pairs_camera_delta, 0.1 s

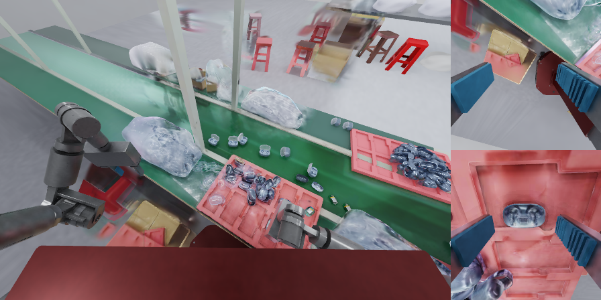R 209 335 686, 4 54 84, -55 71 -44, 72. L -379 90 616, 1 61 79, 100 -1 -1, 74. Base. Camera 814, -1 -59 -81

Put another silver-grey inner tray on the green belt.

R: position x=+2 y=+8 z=+13 rotation rx=-0.2 ry=-0.1 rz=-0.6 grip=+1 | L: position x=+0 y=+0 z=+0 rotation rx=+0.1 ry=+0.0 rz=+0.0 | base forward=+0 left=+0 turn_left=+0.0
